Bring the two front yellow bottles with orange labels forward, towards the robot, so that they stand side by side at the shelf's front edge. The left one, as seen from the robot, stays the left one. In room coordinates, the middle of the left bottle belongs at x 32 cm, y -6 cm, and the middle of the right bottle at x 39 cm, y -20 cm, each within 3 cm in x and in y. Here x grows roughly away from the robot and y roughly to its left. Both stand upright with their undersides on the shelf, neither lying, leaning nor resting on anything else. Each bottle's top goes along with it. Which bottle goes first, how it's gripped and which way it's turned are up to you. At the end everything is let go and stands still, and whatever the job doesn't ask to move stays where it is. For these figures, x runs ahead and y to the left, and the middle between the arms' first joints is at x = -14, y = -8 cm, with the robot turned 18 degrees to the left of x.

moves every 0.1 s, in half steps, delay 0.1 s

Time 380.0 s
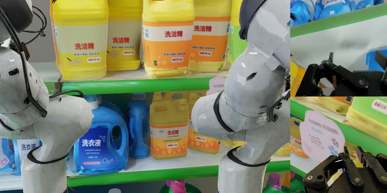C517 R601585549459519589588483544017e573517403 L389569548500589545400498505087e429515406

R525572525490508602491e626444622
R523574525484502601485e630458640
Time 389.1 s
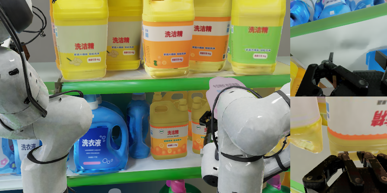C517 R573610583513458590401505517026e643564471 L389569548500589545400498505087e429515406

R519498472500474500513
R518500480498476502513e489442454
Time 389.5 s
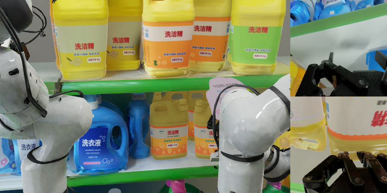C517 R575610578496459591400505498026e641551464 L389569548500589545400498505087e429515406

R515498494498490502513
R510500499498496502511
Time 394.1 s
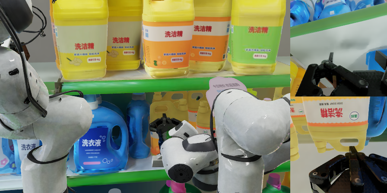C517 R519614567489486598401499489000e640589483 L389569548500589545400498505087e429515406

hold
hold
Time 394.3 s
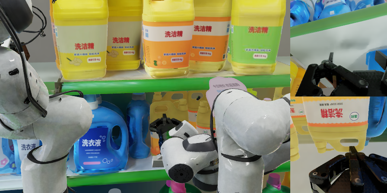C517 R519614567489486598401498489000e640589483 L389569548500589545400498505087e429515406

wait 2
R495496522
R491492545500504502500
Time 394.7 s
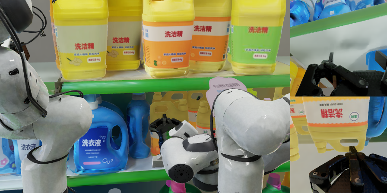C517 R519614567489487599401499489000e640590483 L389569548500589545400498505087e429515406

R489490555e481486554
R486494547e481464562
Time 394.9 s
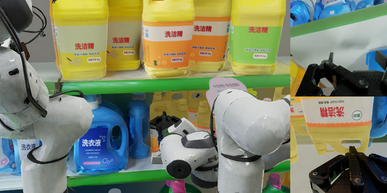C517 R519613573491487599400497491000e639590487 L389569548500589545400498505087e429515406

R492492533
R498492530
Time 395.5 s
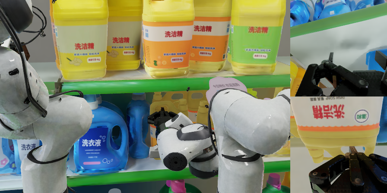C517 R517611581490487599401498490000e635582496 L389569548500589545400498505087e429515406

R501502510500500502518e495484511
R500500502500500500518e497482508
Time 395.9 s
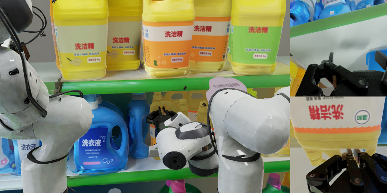C517 R517612582491487599400498490018e634579498 L389569548500589545400498505087e429515406

hold
hold
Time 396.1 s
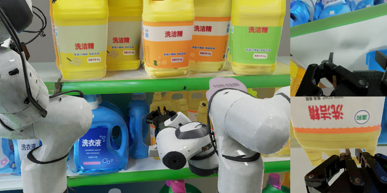C517 R517612582491487599400498490018e634579498 L389569548500589545400498505087e429515406

hold
hold
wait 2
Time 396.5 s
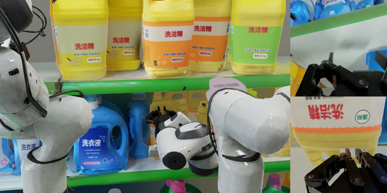C517 R517612583491486599400498490018e634579499 L389569548500589545400498505087e429515406

hold
R500500500500500500522
R500500500500500500522
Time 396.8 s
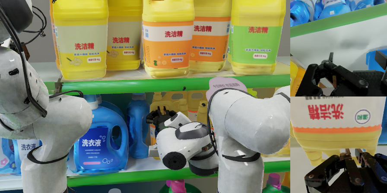C517 R517612583491486599400498490020e634579499 L389569548500589545400498505087e429515406

R498500500500500500519
R496500498500498500515
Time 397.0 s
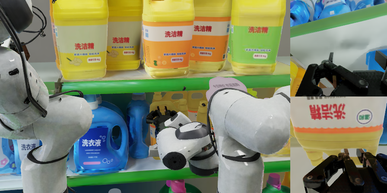C517 R518612583491486599400498491025e634579499 L389569548500589545400498505087e429515406

R498500498500498502514
R498500498498498502514
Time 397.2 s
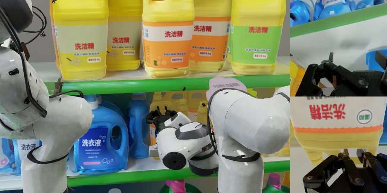C517 R518612583491486599400498490025e634579499 L389569548500589545400498505087e429515406

R498500500498500500514
R498500500498500500514
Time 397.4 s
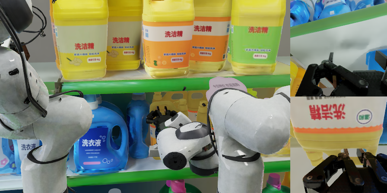C517 R518612583490486599401498490025e634578498 L389569548500589545400498505087e429515406

R498500500500500500514
R498500500500500500514
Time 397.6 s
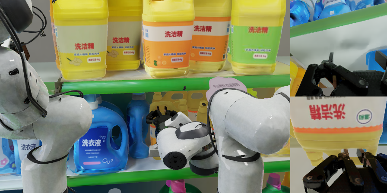C517 R517612583490486599401498490025e634578498 L389569548500589545400498505087e429515406

R498494498502500500514
R498488498504500498514
R500484498506500499514
R500478500508500499514e492474513
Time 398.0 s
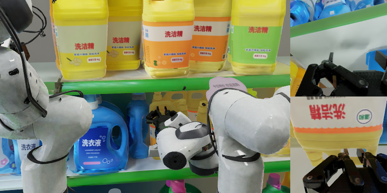C517 R517612582490486599401498490025e634578499 L389569548500589545400498505087e429515406

R500478500508502499514e492474513
R500478500506502499514
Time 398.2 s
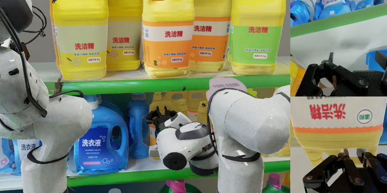C517 R517611582490485598401499490025e633577500 L389569548500589545400498505087e429515406

R502480500504500500514
R502480500504500500514
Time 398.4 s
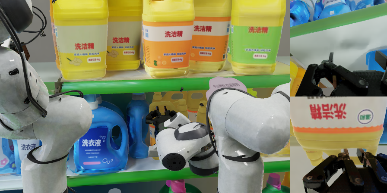C517 R517611582491485598400499490025e633576501 L389569548500589545400498505087e429515406

R502480502506500501514
R502480502506502501514
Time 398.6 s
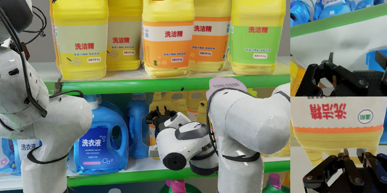C517 R517611582490485598400499490025e633576500 L389569548500589545400498505087e429515406

R502480502506500501514
R500486502504500500514
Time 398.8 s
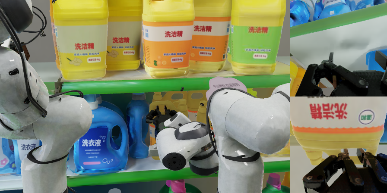C517 R517610582491484598400499490025e633576501 L389569548500589545400498505087e429515406

R502490500502500498514
R502496500502500498514
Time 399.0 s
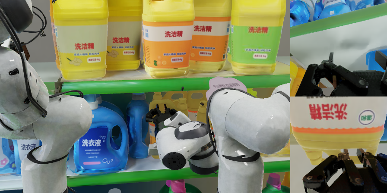C517 R517609582491483598400499490025e633575501 L389569548500589545400498505087e429515406

R502496500500500500514
R502498500500500500514
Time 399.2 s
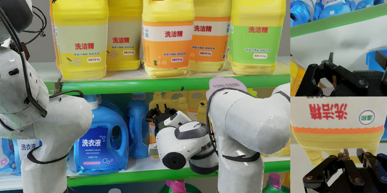C517 R517609582491483598400499490025e633575500 L389569548500589545400498505087e429515406

R502500500500500500514
R500500500500500500514
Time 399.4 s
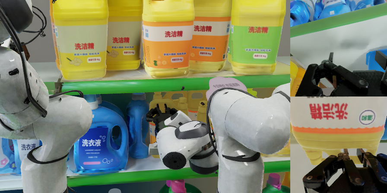C517 R517609582490483598400499490025e633575500 L389569548500589545400498505087e429515406

R500500500500500500514
R510500481500508500514
R519500460500516500514
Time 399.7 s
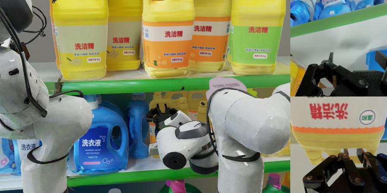C517 R518609582492483598400499491025e633576500 L389569548500589545400498505087e429515406

R523500444500520500514
R519502444500518500514
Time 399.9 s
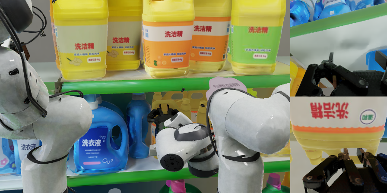C517 R521609576499483599400499499025e633578501 L389569548500589545400498505087e429515406

R518500466500512498514
R517500478500508498514e492496513
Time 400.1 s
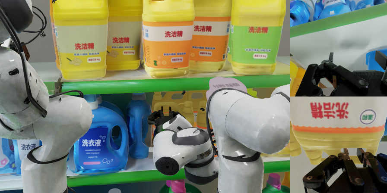C517 R523609572504484599400499504025e632580502 L389569548500589545400498505087e429515406

R507504491500504500513e492488513
R503508494502502500513
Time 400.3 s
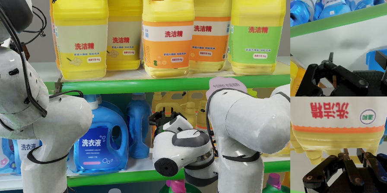C517 R524609571506483598400499506025e632580503 L389569548500589545400498505087e429515406

R494512497500500500509
R498510500500500498509
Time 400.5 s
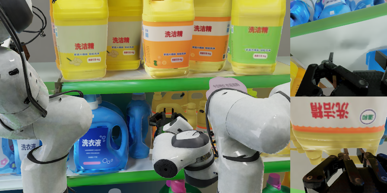C517 R523610570506483598400498506025e631579504 L389569548500589545400498505087e429515406

R502506500
R500506500
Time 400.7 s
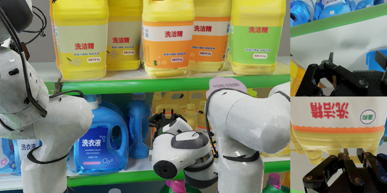C517 R524610571506483598400499506025e630579504 L389569548500589545400498505087e429515406

R500506498500500500496e495490507
R500506498500498504500e495490507
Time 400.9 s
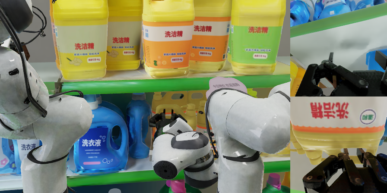C517 R524610571506483598400498506025e630579505 L389569548500589545400498505087e429515406

R498508498496498502491
R496510500492500499494
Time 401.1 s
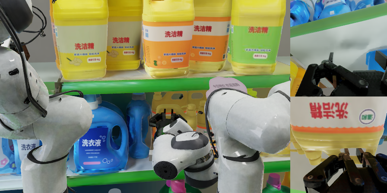C517 R524610570506483598400497505021e630578505 L389569548500589545400498505087e429515406

R496510498490500499487
R498510498490500499493
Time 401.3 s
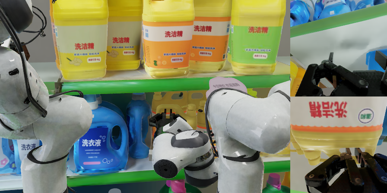C517 R523610570506485599400498505015e630577505 L389569548500589545400498505087e429515406

R500510500494500499494
R502510500
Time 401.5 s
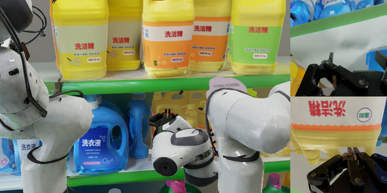C517 R523610570505487599400498505009e631577504 L389569548500589545400498505087e429515406

R500512500
R500512500
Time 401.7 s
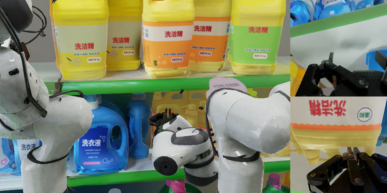C517 R523610570505487599400498505009e631577504 L389569548500589545400498505087e429515406

R500510500
R502510500
